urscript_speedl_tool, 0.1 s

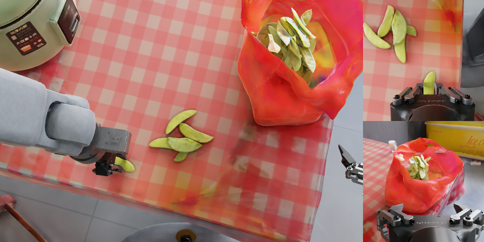R 351 844 205, -22 58 79, 96 1 26, 102. L -130 1001 182, 21 98 -4, -17 0 -99, 23. Camera 1021, 0 96 27, 100 0 0

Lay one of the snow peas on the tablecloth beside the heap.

speedl(in_tool([0.000, 0.000, 0.000, 0.00, 0.00, 0.00]), a=5) # right
rq_move(0) # right
speedl(in_tool([-0.004, 0.000, 0.012, 0.00, 0.00, 0.00]), a=5) # left
rq_move(205) # left
